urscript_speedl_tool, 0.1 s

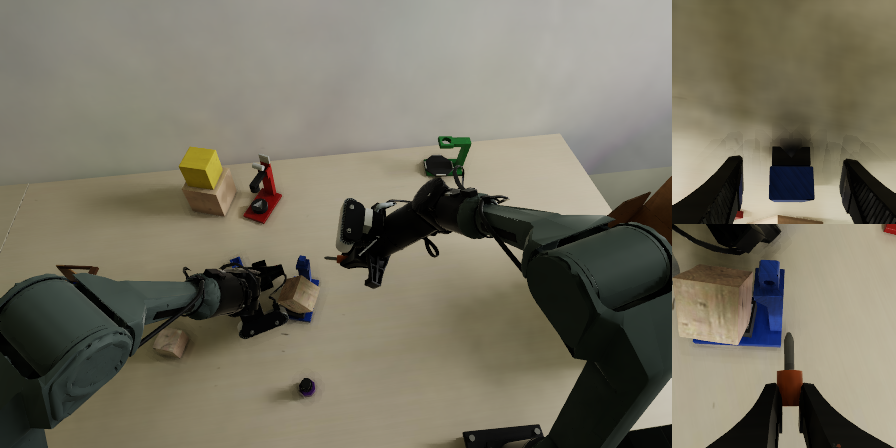R 23 621 353, -57 82 7, 12 0 99, 14. L -189 700 346, -22 84 50, -92 -1 -39, 55. Camera 723, 0 82 57, 100 0 0

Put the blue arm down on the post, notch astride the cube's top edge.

speedl(in_tool([0.000, 0.000, 0.000, 0.00, 0.00, 0.00]), a=5) # right
rq_move(255) # right
speedl(in_tool([0.001, -0.002, 0.015, 0.00, 0.00, 0.00]), a=5) # left
rq_move(118) # left
